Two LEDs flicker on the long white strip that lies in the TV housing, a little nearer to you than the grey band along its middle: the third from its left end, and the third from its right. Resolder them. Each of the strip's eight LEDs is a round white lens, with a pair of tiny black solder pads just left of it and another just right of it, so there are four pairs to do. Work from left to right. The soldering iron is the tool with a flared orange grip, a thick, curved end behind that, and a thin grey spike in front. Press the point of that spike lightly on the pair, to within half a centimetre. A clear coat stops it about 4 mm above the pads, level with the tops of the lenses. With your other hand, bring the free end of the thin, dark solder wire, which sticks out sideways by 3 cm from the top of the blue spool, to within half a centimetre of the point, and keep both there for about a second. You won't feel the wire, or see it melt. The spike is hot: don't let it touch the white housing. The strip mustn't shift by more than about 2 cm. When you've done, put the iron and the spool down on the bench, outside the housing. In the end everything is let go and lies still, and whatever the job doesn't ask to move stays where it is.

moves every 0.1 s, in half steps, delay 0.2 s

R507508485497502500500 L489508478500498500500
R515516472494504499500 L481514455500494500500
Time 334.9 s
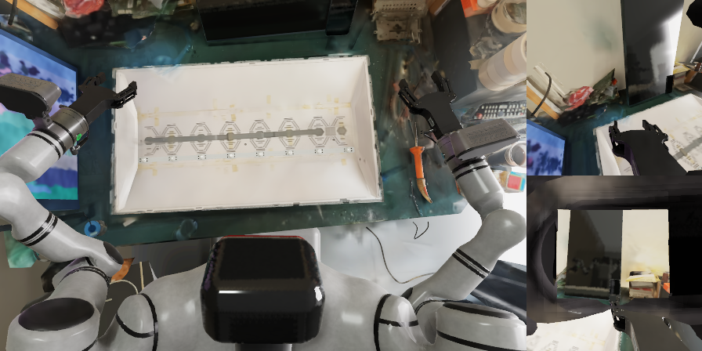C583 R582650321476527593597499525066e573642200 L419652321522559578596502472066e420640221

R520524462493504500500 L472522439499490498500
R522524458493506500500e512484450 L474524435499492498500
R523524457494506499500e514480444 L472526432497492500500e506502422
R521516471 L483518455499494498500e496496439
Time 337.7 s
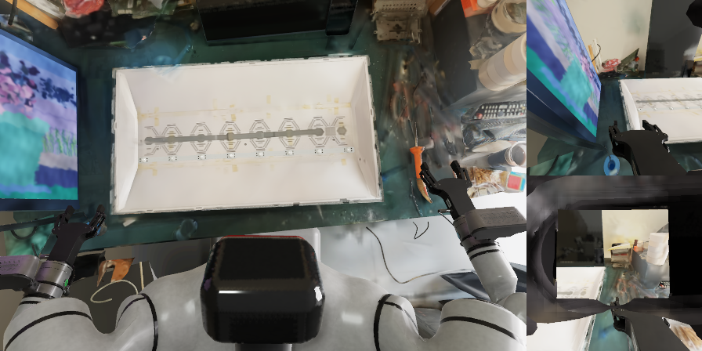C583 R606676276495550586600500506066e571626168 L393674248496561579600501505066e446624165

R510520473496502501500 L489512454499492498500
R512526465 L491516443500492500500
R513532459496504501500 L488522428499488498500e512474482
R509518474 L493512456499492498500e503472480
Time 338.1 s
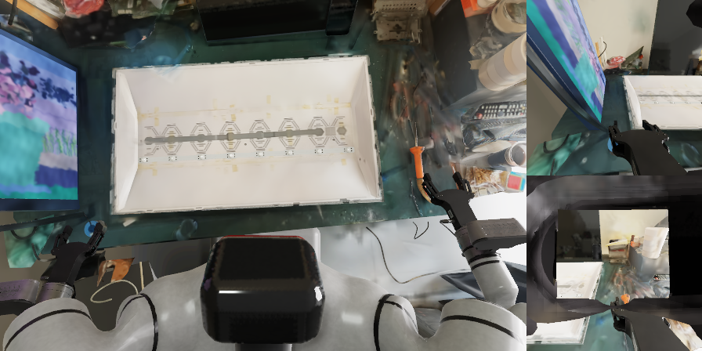C583 R609681268496553585600499505066e571624166 L391678235491561579599500512066e449619161

R504520478 L490520458
R506526474 L490530458500498500500
R506526474 L492532457
R502518482 L493522469502496499500
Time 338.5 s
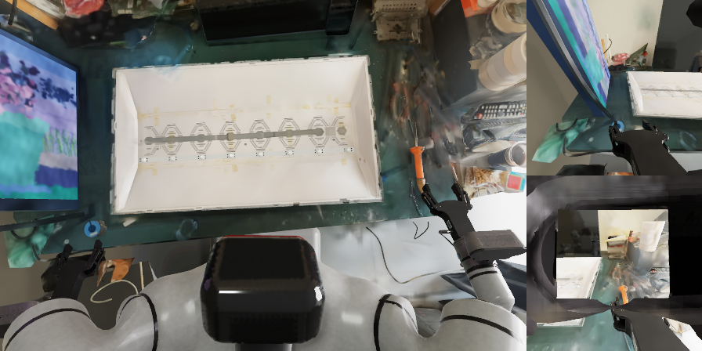C583 R610686263498554584600499503066e569624166 L389683226488562578599500515066e449617159

R501512487 L495516479e493486490
R500510490e507494495 L499514484e492484489
R501510492e509492496 L493512480
R505510489 L495512482
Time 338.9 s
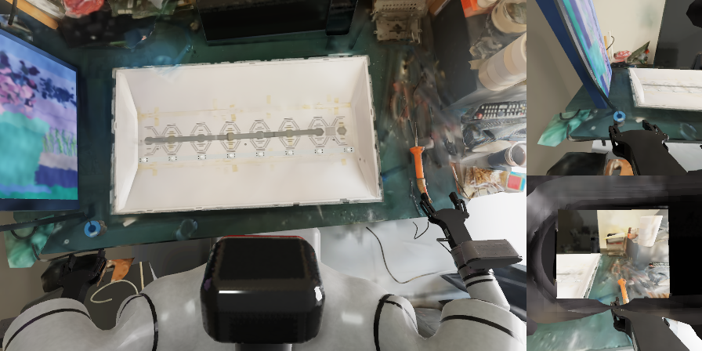C583 R610689260497553585600500503066e569625166 L389686222488561578599500516066e448617159

R503508490 L498510490
R500506493 L497508492
R501506494 L497508492
R501506494 L499508491e494488492
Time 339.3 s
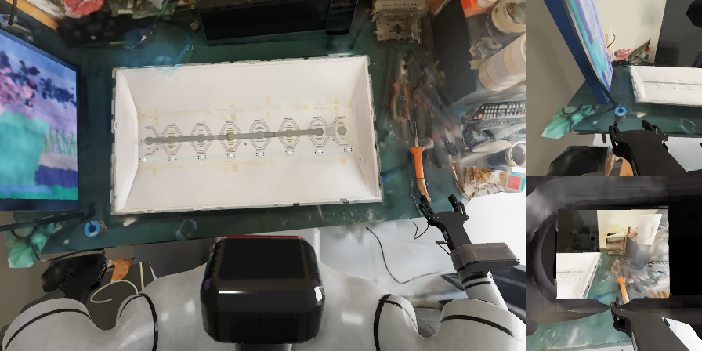C583 R611691258497553584600500503066e570624166 L388689219487562578599500517066e446616158

R500504497 L497506492500498500500e493486490
L494502492
L497500495
hold
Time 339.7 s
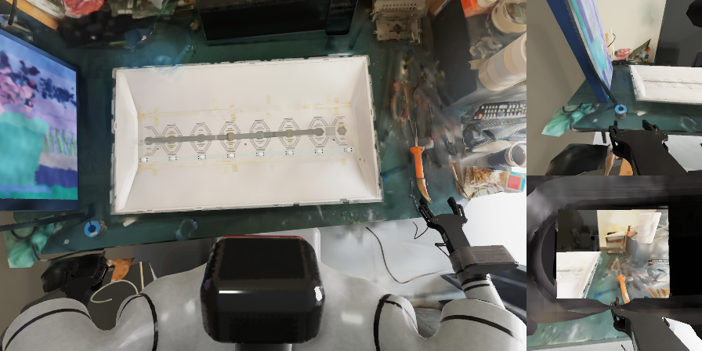C583 R611692257497554584600500503066e570624166 L388690218487561578599499517066e445615158

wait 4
R497508520500498500486 L495508513
R495514538500496500486 L491518526500498500500
R491520557500494500491 L488524542
R491524567500494500500 L488528550500498500500
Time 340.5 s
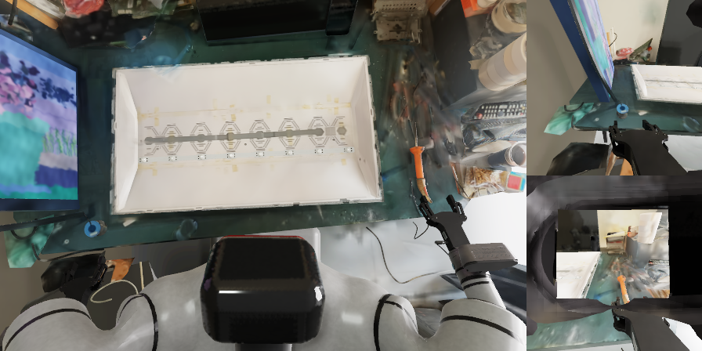C583 R611693261496553585600500504055e571626168 L386692219486562577598500518066e444616158

R491520557500494500500 L489524544
R493522556500494500500 L491526543500498500500
R495524555499494498500 L491526543e486510508
R492520555 L495524542e485508506
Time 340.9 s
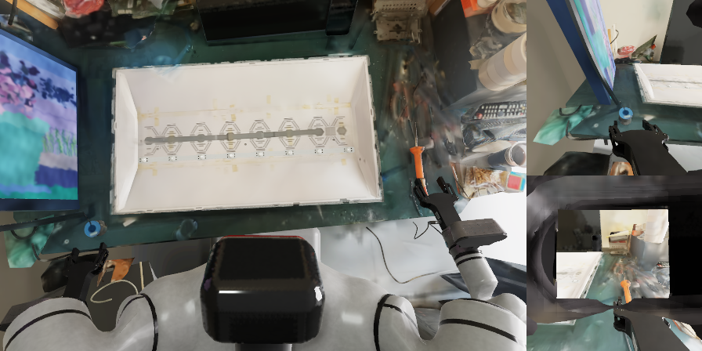C583 R609697273493553585600500508053e576630174 L383697227484562577598500520066e442619161

R496512532 L492512523
R497514524 L494512519501498502500
R499516523 L495514518
R496516525e515504518 L499516520e487502502
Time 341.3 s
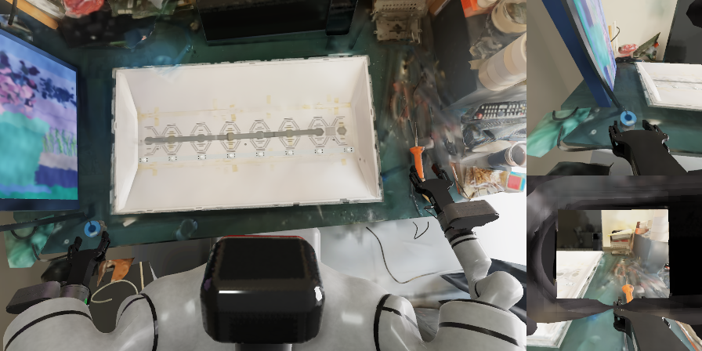C583 R609700280492553584600499510053e579632180 L382700233484562577598501521066e440621162

R498514521e515502514 L499512516e483498500
R501510516 L494508512
R502506513 L495506511
R498508511 L501508512
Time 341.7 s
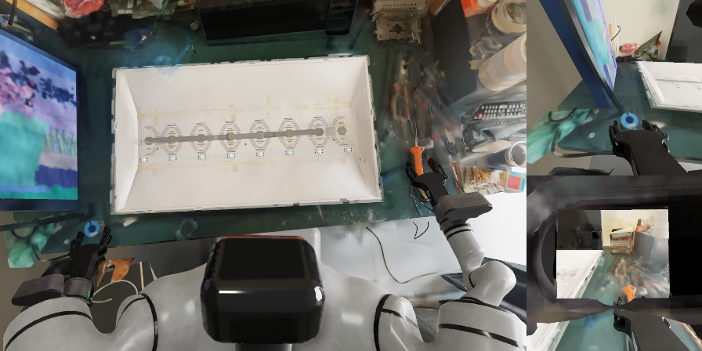C583 R608703285492553584600500510053e580633183 L382703236483562577598500521066e438622163

R498508511 L500508510
R498508511 L500508510
R497508510 L501506509e487496499
R498506504 L501504504e490494497
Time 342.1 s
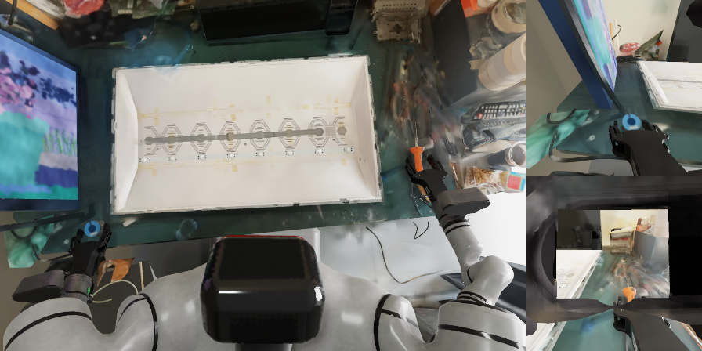C583 R608704287492553584600500510053e581634184 L381704238483562577598501521066e437622163

L496500498
L496500498
hold
hold
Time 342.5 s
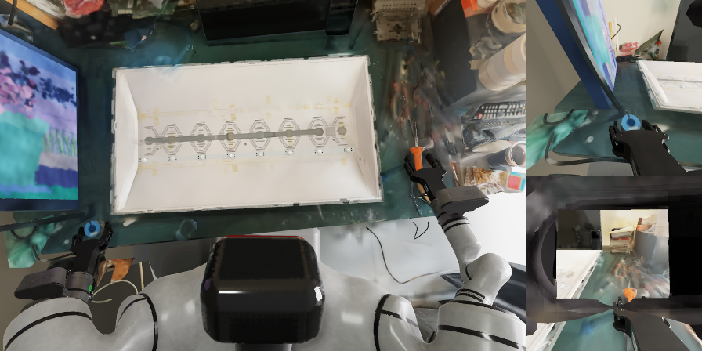C583 R607704288492553584600500510053e581634185 L382705239484562577598500521066e436622163

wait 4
R500500500500498500460 L500500500500500500460
R500500500500498500460 L500500500500500500460
R501498502501500502460 L500500500500500500460
R501498502501500502468 L500500500500500500460
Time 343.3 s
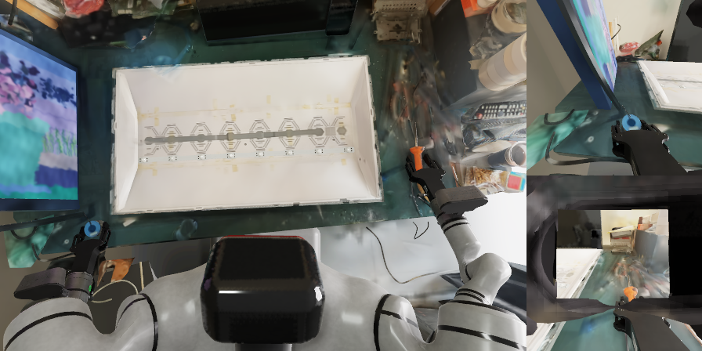C583 R607705288491553584599500511032e581634185 L382705239484562577598500521044e436622163

R501498502500500500468 L500500500500500500460
R500498500500500500468 L500500500500500500460
R500474500496498501490 L503482500498502497490
R500450500492498503490 L506464501497502495490
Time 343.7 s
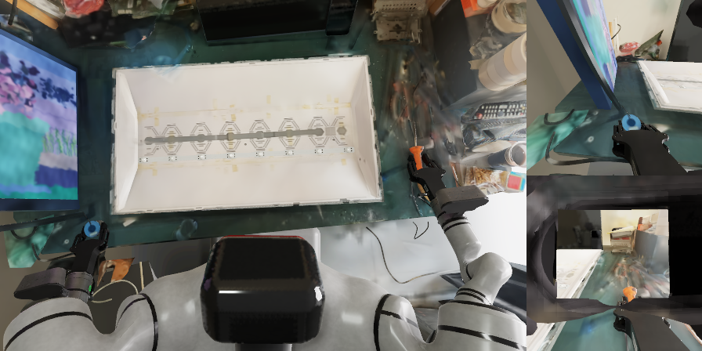C583 R607704288491553584599500511032e582633184 L382705239484562577598500521044e436621162

R501414502488496501490 L509440499493504497490
R498398497481496501490 L513428494491504494490
R473398497474492501490 L517420496488508494490
R448414492467490501490 L522424497484510492490
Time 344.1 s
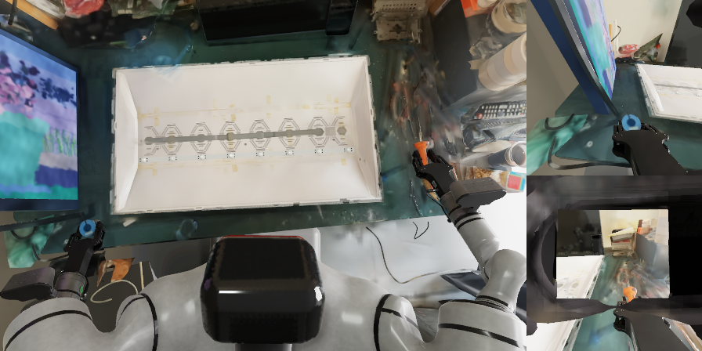C583 R605689289487559580599508511032e591624180 L383693240488564575598496520044e434613158

R435442492470488499490 L527446503484510492490
R437466493474488498490e549460534 L528468505484510492490
R434480493475492503490e538480544 L533476509485508489490
R460484499486494500490 L519486506491506494490
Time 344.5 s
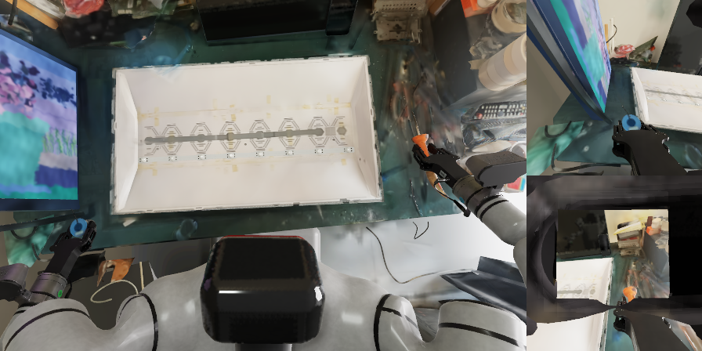C583 R592676288480574565598515512032e606609181 L388682241496572569598490516044e428599152

R460484499487492502490 L521496505491508494490e476482504
R445482495479496505490 L528498512489506491490
R427474500477492506490 L535494519488510489490
R457484501487492502490 L522498511491508494490
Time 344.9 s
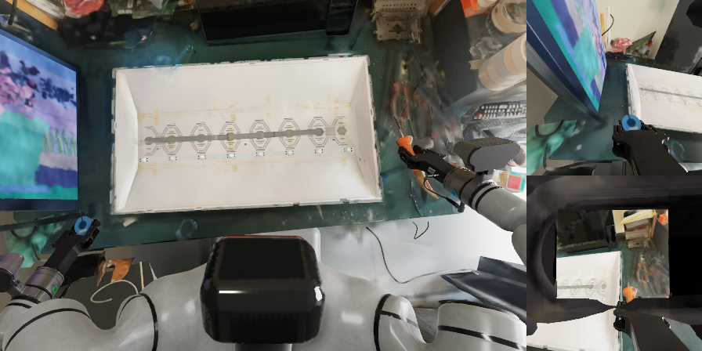C583 R582673287476581554597521512032e611606189 L393679243503577564598484514044e421592153

R457484501487494502490 L522498511492508496490
R441482495479496505490 L531498513489506491490
R426474498479492508490 L534496517488510489490
R457482501486494505490 L521498512491508494490
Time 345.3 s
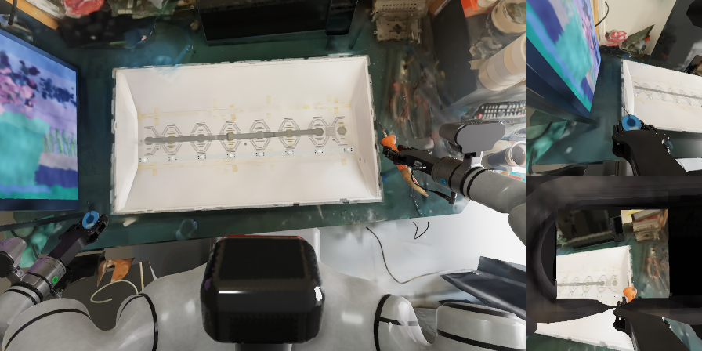C583 R571669286471586542596526512032e616603202 L398679245511581558597479512044e413588156

R456486499488496504490 L524498510493508493490
R441486495481498504490 L531500513489506491490
R423480495479492508490 L536498516488508489490
R451484500488494504490e488504562 L524498513493508493490
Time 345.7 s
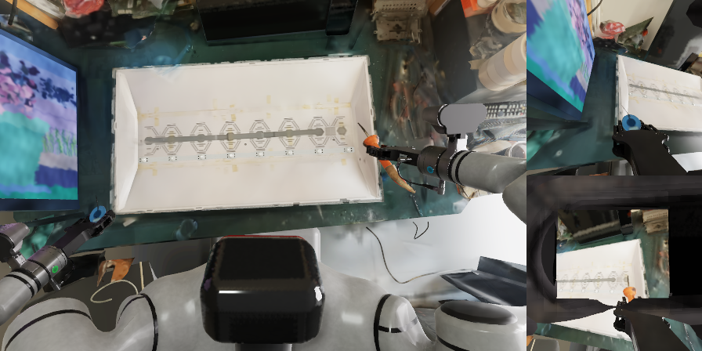C583 R560667285467590529594532510032e617601217 L403679248518584552596473511044e405585160

R452490497488496504490e483510556 L524498510493508493490
R435496492485496506490 L531498513489506491490
R421492492483496507490 L533496516488508489490
R445494495489496505490 L524498510493508493490
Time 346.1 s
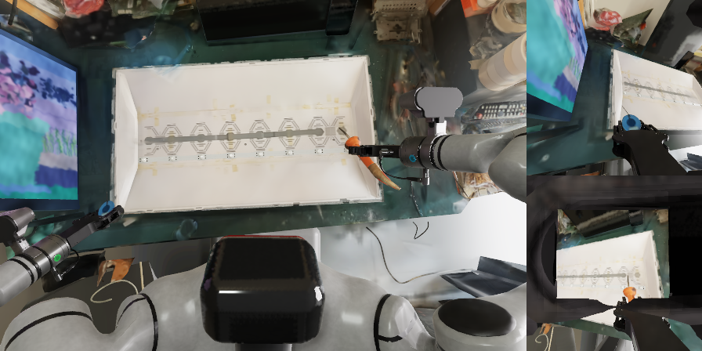C583 R549664284463591519593536509032e614601231 L408678251525586545594468509044e398583166

R445498495491496504490 L524500510491508491490
R436504486488498504490 L530502511488506489490
R422502486489496505490 L534498517488508489490
R447500494492496503490 L524498510493506493490
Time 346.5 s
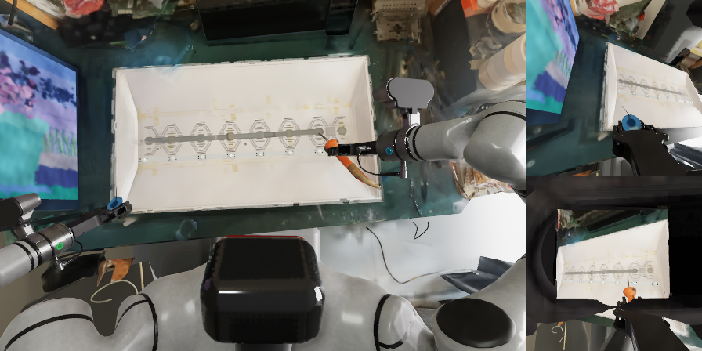C583 R537664282460591510592539506032e609602241 L413678254532587538592462507044e392582173

R447502494491496504490 L522500511493506493490e482516530
R436504489488498504490 L530504511488506489490e477522541
R422504484486496505490 L534502517489508488490
R445500492491496504490 L525500512491506491490
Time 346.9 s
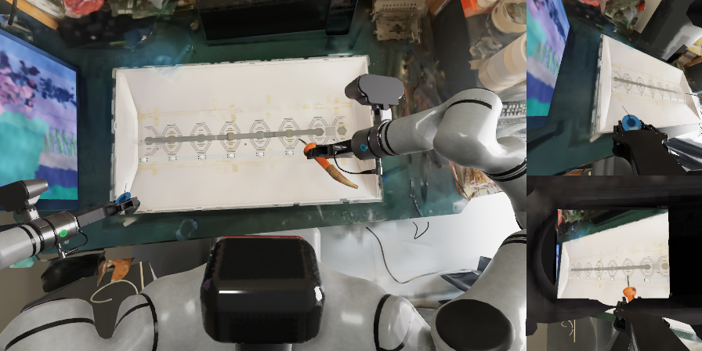C583 R525665280458591502591542504032e602604250 L418678256539587530590457507044e387584181

R447500491491498504490 L525500512491506491490
R436504486488498504490 L531504513488506489490
R422504484487496506490 L534504517489508488490
R444502490492496506490 L524502513494506492490
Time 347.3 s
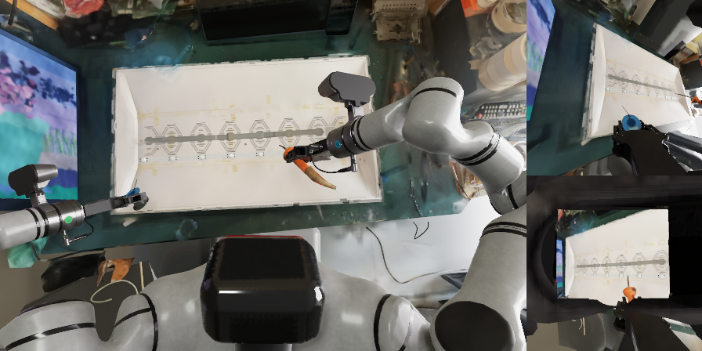C583 R513666278456589494589545502032e594606257 L423679259546586522587452507044e384587189

R444502490491498504490 L527502510491506491490
R435504487488498504490 L532504511488506489490
R422502484486496505490 L537502518488508486490
R445500487491498504490 L528502512493506490490
